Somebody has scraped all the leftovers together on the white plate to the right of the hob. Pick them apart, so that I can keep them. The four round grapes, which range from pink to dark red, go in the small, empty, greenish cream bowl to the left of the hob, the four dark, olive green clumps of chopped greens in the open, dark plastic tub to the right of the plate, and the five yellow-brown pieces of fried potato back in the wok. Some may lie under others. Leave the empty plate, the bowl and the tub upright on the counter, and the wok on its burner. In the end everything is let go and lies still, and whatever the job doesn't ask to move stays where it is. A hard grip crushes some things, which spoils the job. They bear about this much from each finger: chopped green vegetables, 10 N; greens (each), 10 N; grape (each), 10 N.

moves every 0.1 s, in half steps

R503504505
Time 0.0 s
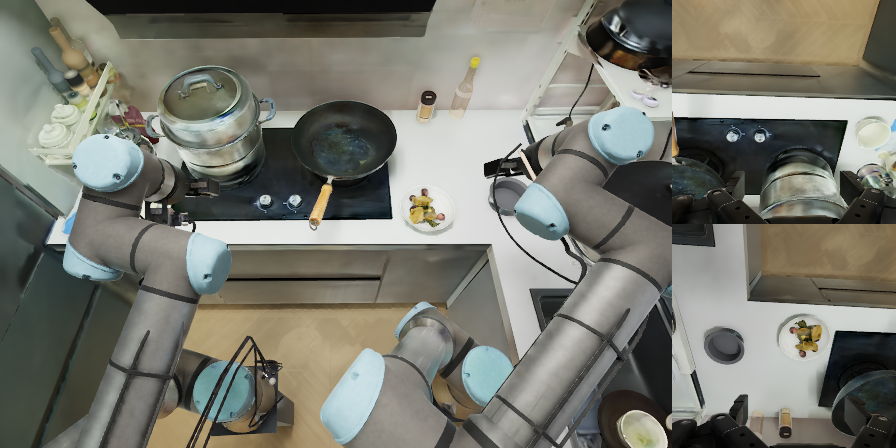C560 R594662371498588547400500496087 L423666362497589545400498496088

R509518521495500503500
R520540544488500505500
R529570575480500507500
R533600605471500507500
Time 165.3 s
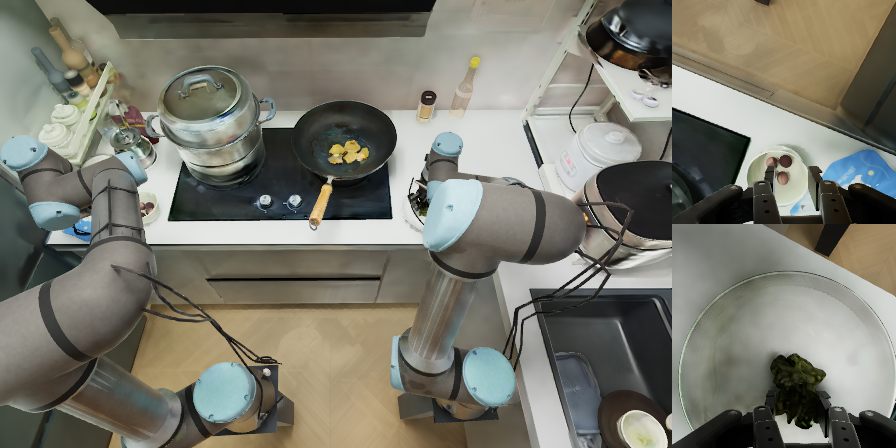C560 R573763415498600504410500456040 L344721388499598521407507463034

R524420512498512500500
R552396513496524499500
R589384514494536499500
R616378515495546497500
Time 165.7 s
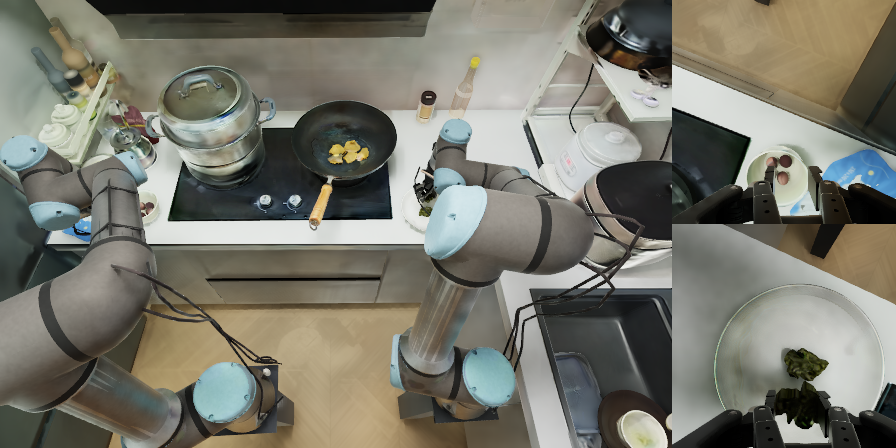C560 R578753416498600503407499463040 L344721388499598521407507463034

R636380516493550496500
R608408513495540497500
R614412512495540497500
R582438508496528499500
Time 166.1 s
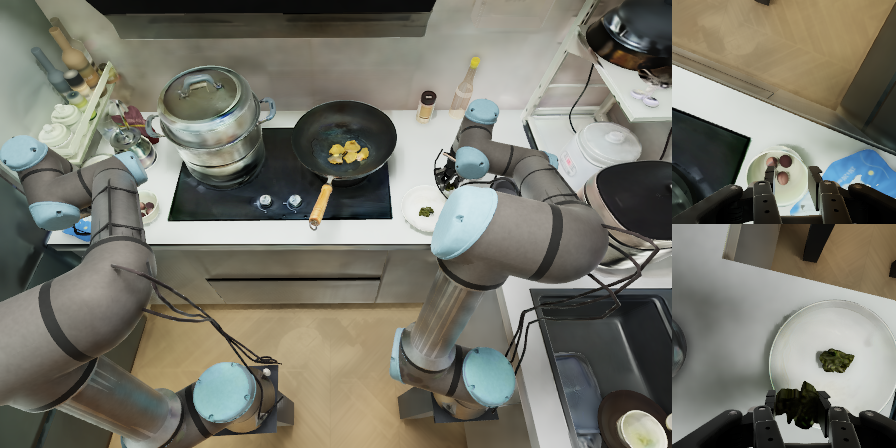C560 R592741418500600501402500480040 L344721388499598521407507463034

R558456506498520500500
R534472504500512500500
R518484502
R510490502
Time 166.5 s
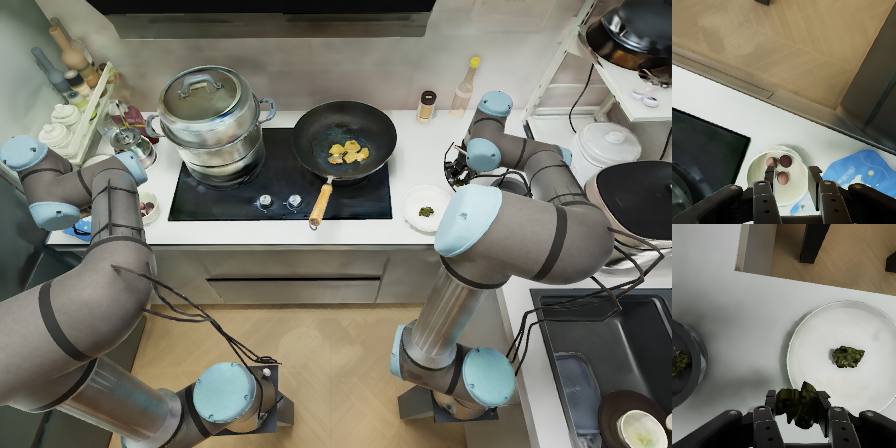C560 R598737419500600500401500487040 L344721388499598521407507463034

R504494501
R502494500
hold
hold
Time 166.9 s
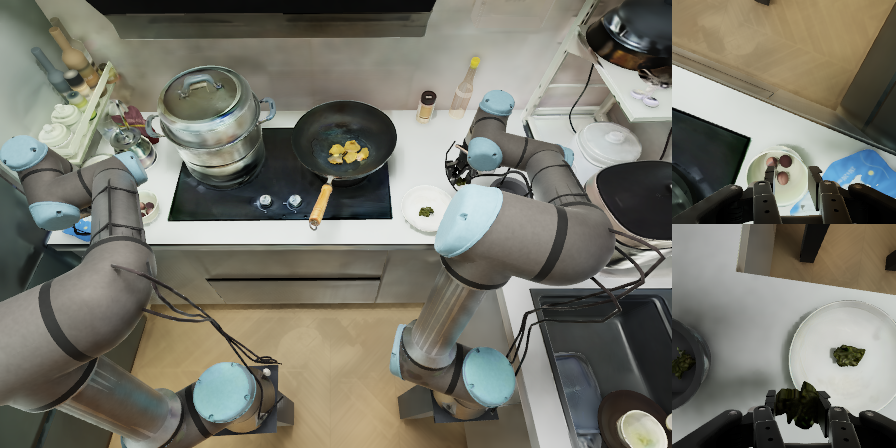C560 R598736419500600500401500488040 L344721388499598521407507463034

hold
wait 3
R506504501499496498500
R522510503499490496500
R549516508500480492500
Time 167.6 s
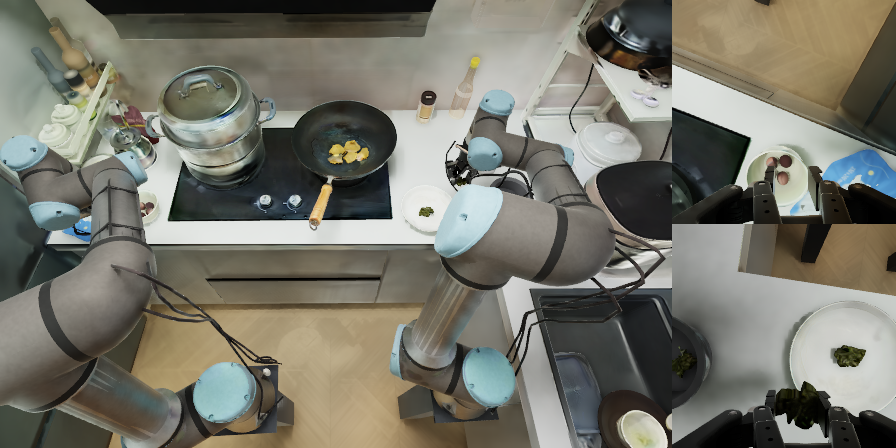C560 R599736419500600500401500486040 L344721388499598521407507463034

R580526512501468488500
R610532513500458484500
R635538511499448481500
R655544508497442479500
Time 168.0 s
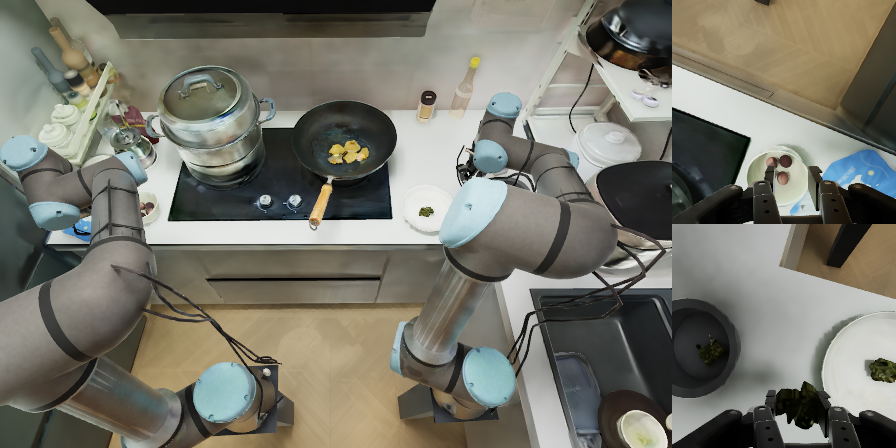C560 R610739420506600501405506470040 L344721388499598521407507463034

R666546502496438476500
R667544499494438476500
R661544491489442477500
R646540487489448479500
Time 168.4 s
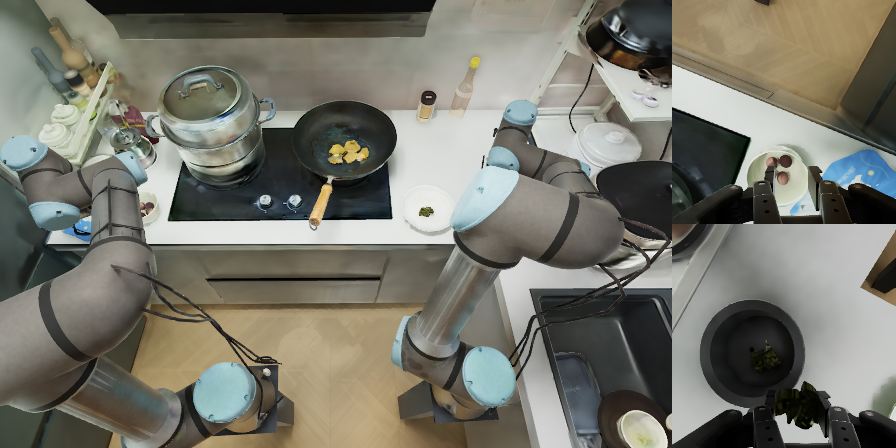C560 R630744421516599502416514447040 L344721388499598521407507463034

R623534485488456483500
R594526488491466487500
R562518491494478490500
R536512495495488495500
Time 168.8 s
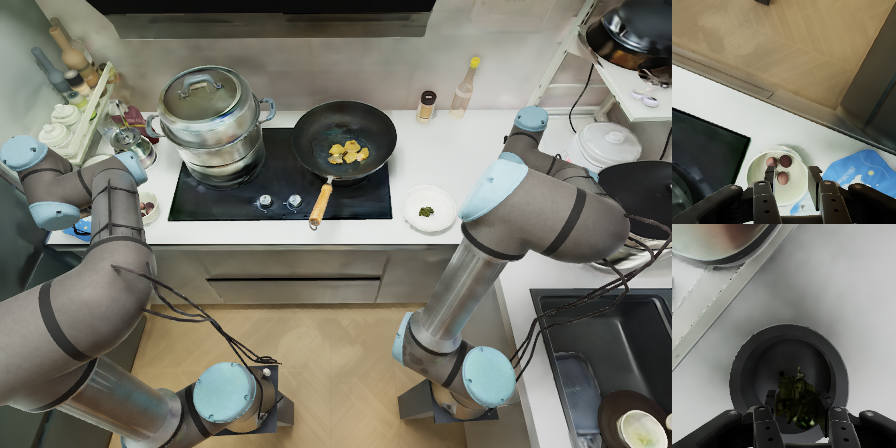C560 R642747420521598501427517434039 L344721388499598521407507463034

R519506497499494498500
R509506496
R505504497
R503504497
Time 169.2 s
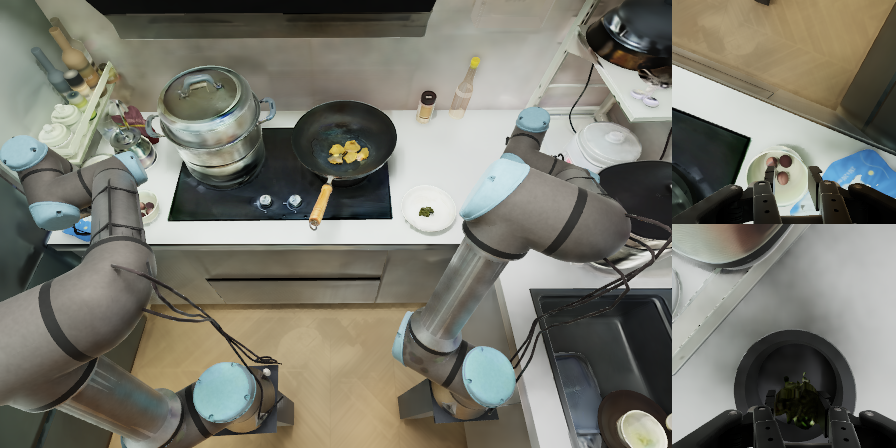C560 R644748419522597501428517433039 L344721388499598521407507463034

R502504499
hold
hold
hold
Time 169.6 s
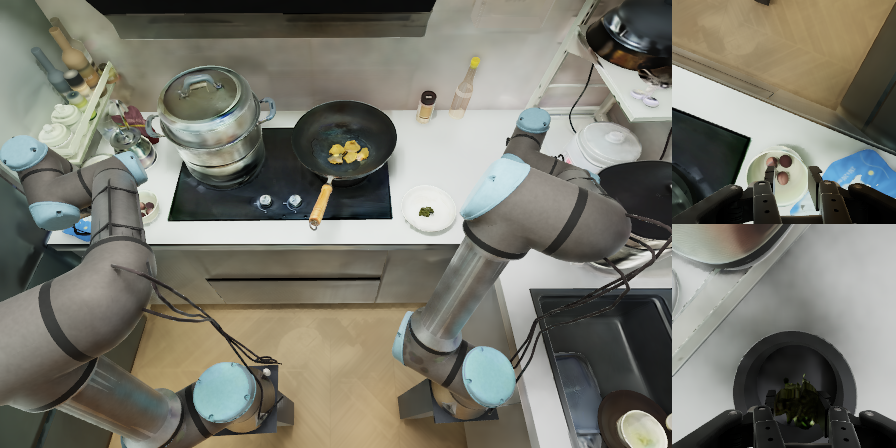C560 R644748419522598501428517433039 L344721388499598521407507463034

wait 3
R505508497
R512518495
R516528492
R519536488
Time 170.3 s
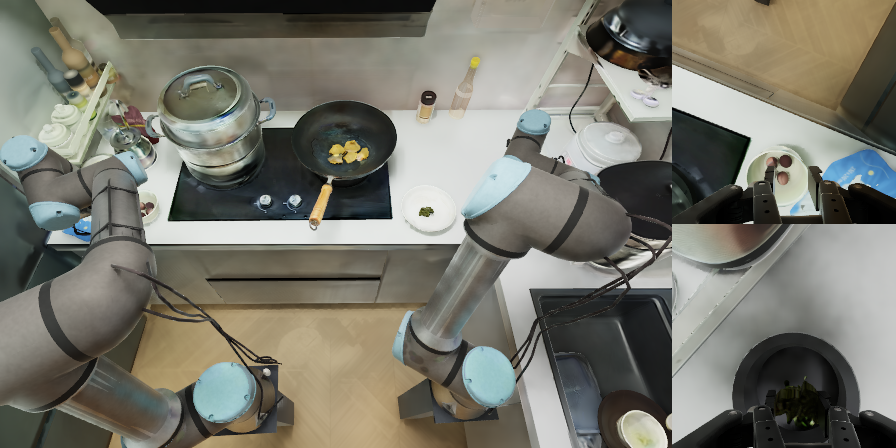C560 R645750419522598501428517433039 L344721388499598521407507463034

R519536488
R522538487
R522540487
R524540485
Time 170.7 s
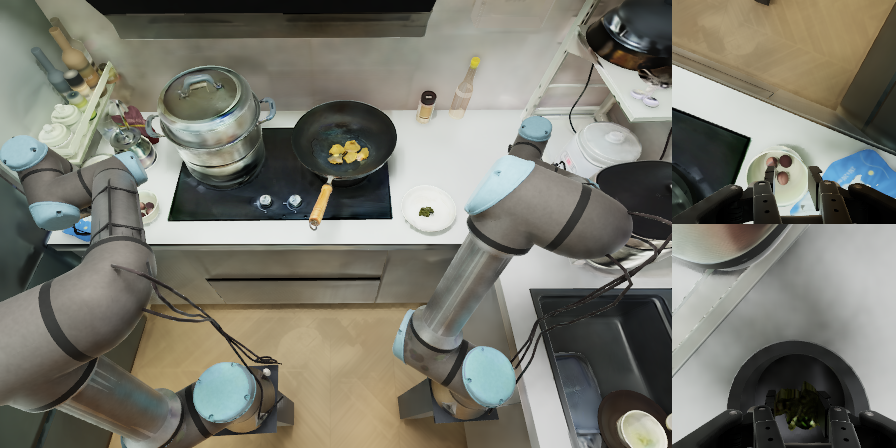C560 R648754417522598501428517433039 L344721388499598521407507463034

R524542485
R522538487
R517534490
R512530493
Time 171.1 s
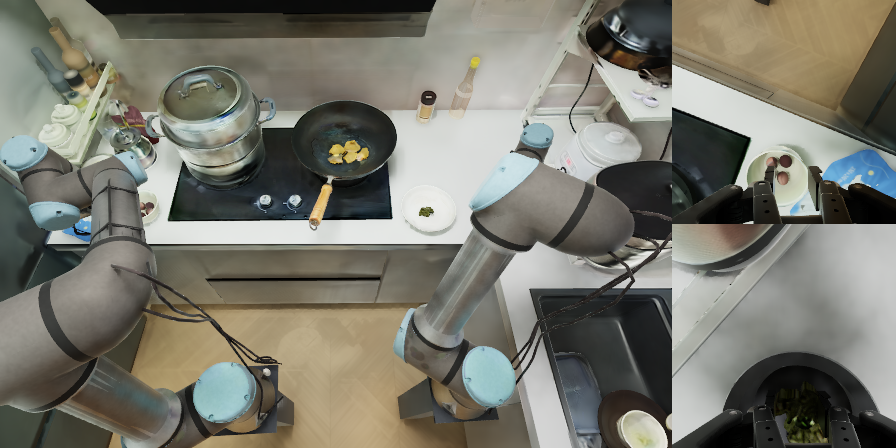C560 R650759416522598501428517433039 L344721388499598521407507463034

R507524496498500500511
R505520497498500500511
R502512499500500500511
R502504499500500500511
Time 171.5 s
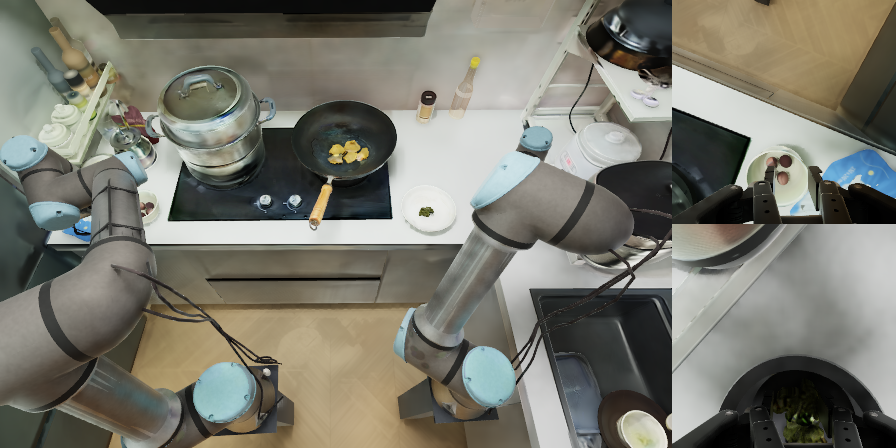C560 R651761416522598501428517433047 L344721388499598521407507463034

R490456498500500500506
R480410497
R460382502496484499500
R446366509494468499500
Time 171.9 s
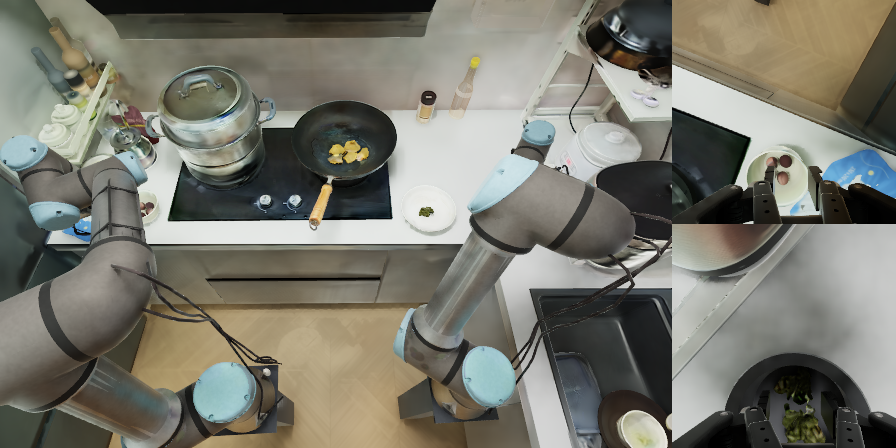C560 R649754416522598501429516432050 L344721388499598521407507463034

R424376516490454498500
R406386520488444499500
R424418516490454500500
R444444511492468498500
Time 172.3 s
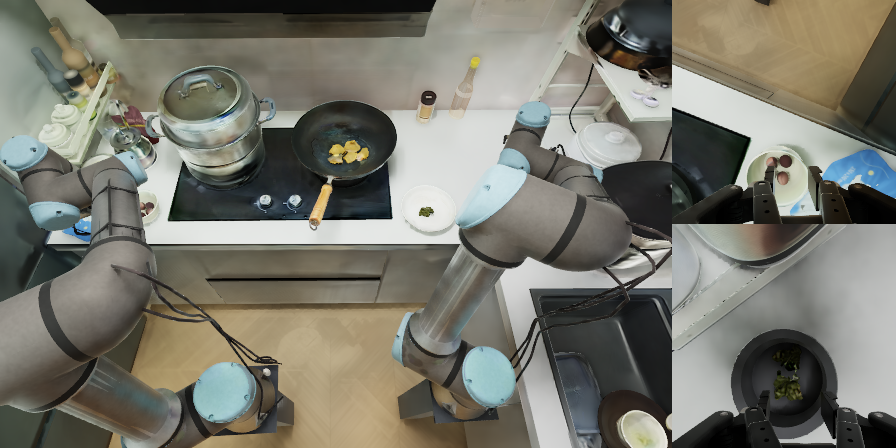C560 R640741418522598501444513418050 L344721388499598521407507463034

R467468506496482499500
R483482502498490500500
R493490502
R498492501
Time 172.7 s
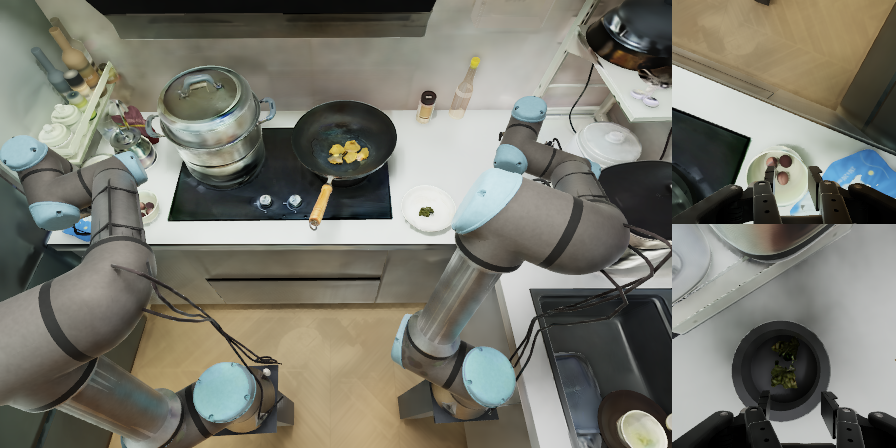C560 R637738418522598501449512415050 L344721388499598521407507463034

R500494502
hold
hold
hold
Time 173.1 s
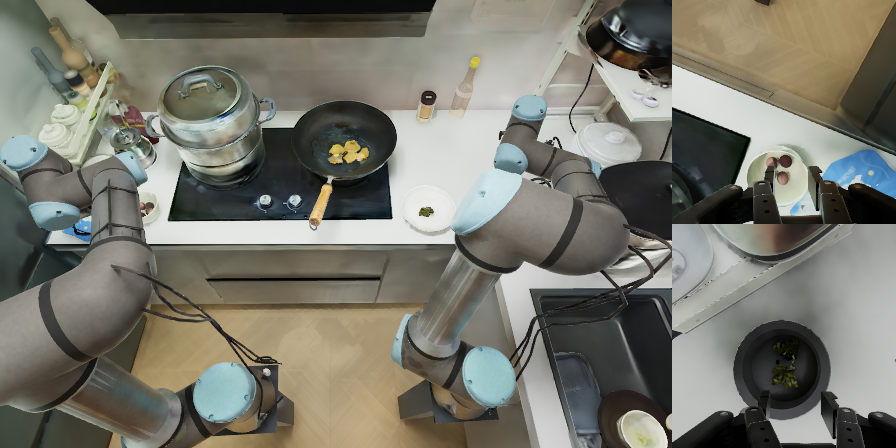C560 R636737418522598501449512415050 L344721388499598521407507463034

hold
R421522503500490508500
R247562490498468526500
R251560489498468524500
R287552488497472520500
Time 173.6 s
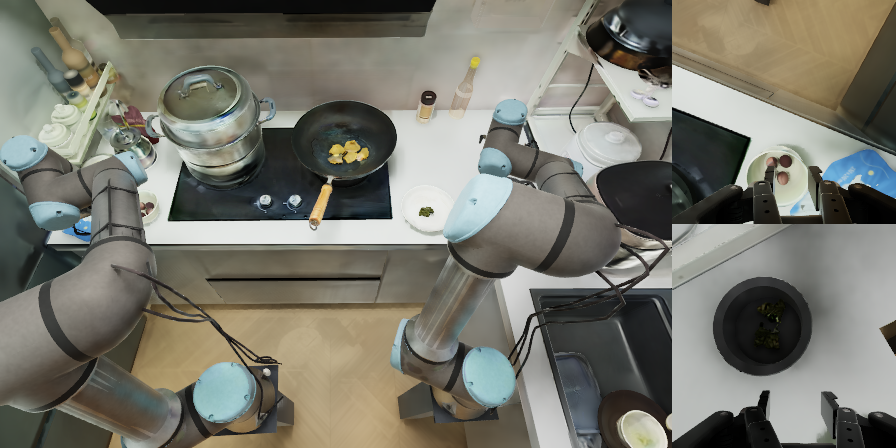C560 R618742419515599502456509411050 L344721388499598521407507463034

R199568451495460530500
R262554455494468523500
R236558434493464527500
R307542446493474521500
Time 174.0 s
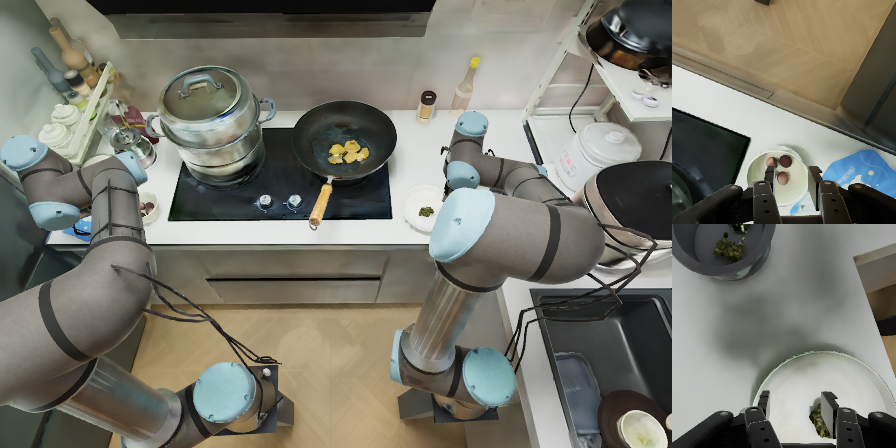C560 R587748414505600502469503405050 L344721388499598521407507463034

R370528457495482513500
R426516473496490507500
R463510484497494503500
R484506492
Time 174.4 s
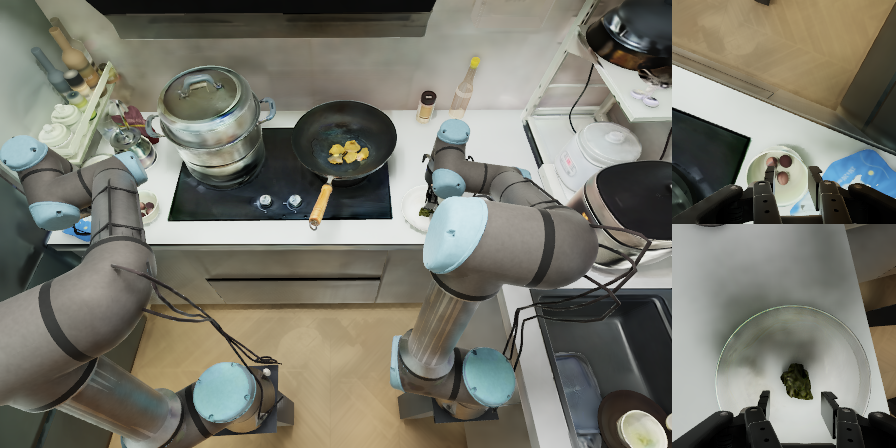C560 R575751410501600500474500403050 L344721388499598521407507463034

R491504494
R497504497
hold
hold
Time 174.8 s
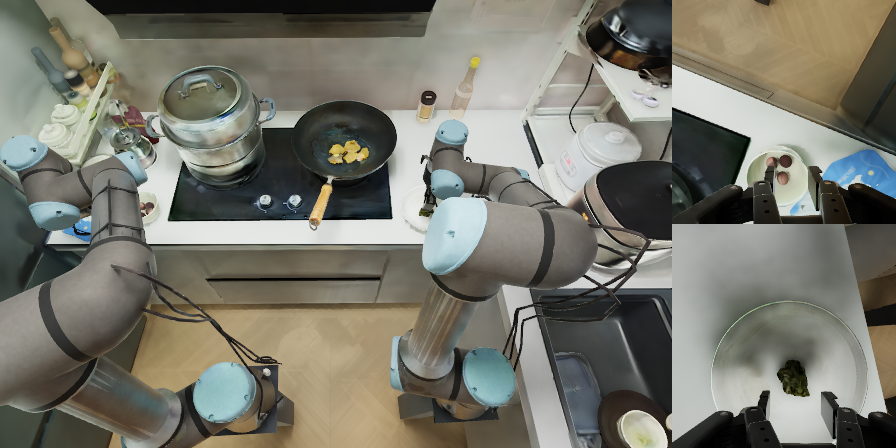C560 R574751409500600500475500403050 L344721388499598521407507463034

hold
hold
R510504500493492502486
R518508502487482503486
R524514504479474503486
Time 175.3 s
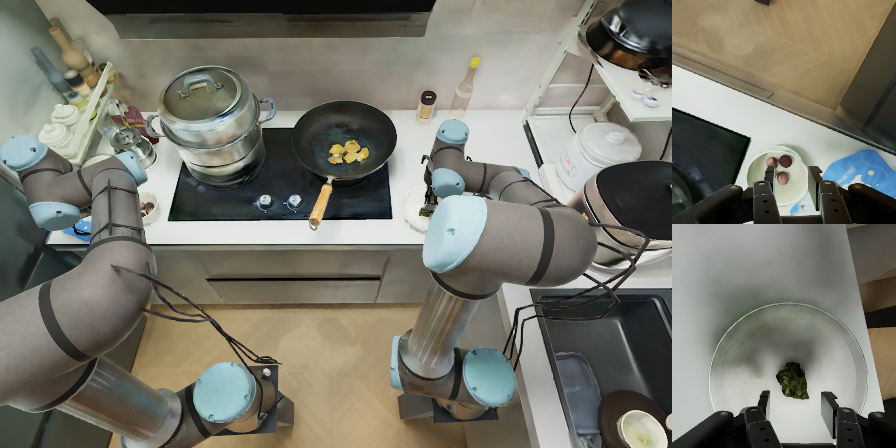C560 R575752409500600497478497403047 L344721388499598521407507463034

R526516504474468504490
R524522502472464503492
R521526499470462503500
R515530498479470503500
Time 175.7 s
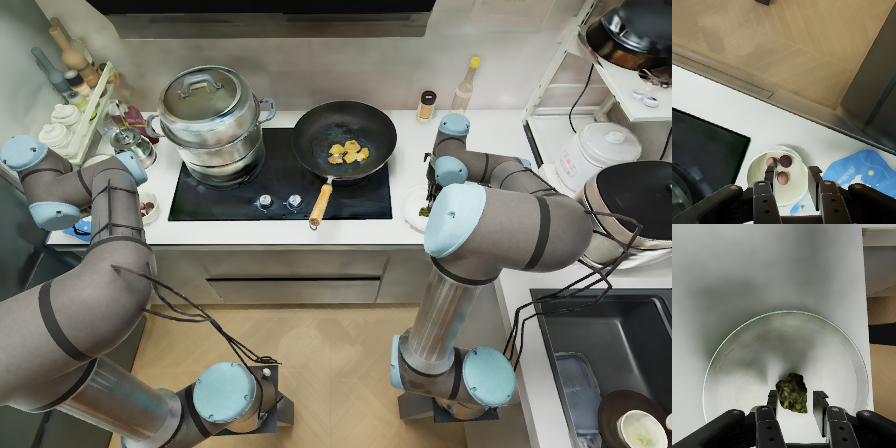C560 R578754409499599486492486401036 L344721388499598521407507463034

R509534496485480502500
R505538495491488502500
R503540495496494501500
R501536494
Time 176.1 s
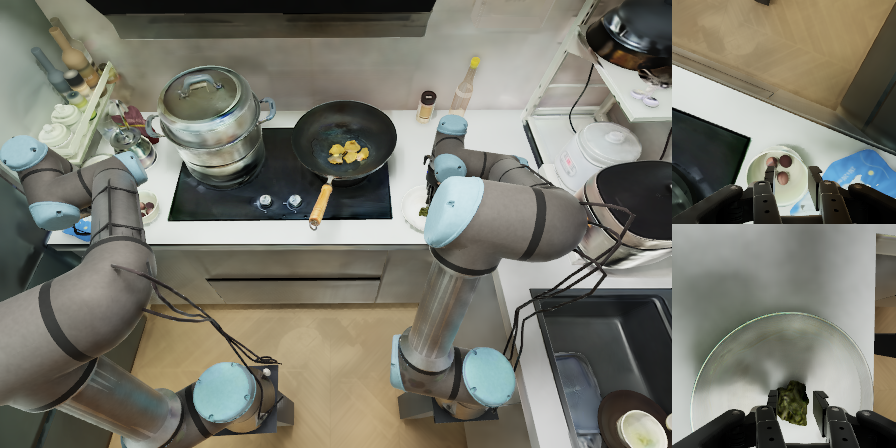C560 R579759409500598481499481402036 L344721388499598521407507463034

R501534494
R501524496
R501516496
R500510498
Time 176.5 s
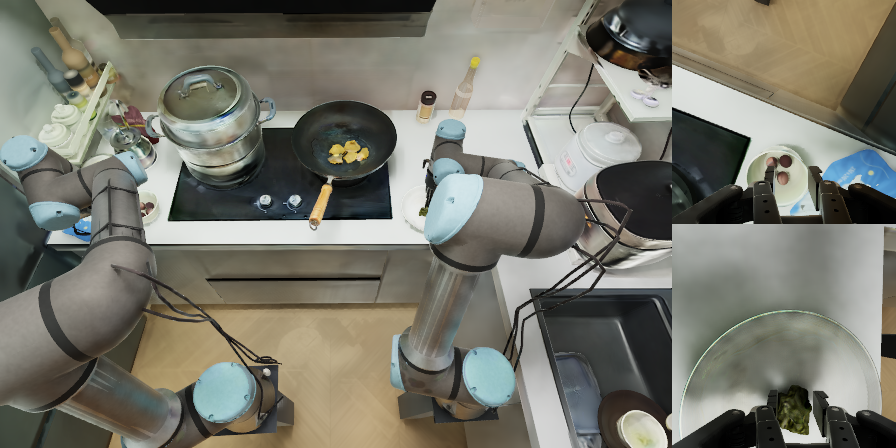C560 R579762408500598481499481402036 L344721388499598521407507463034

R500506498
R500504500500500500488
R502502500500500500488
R501500502500500500488
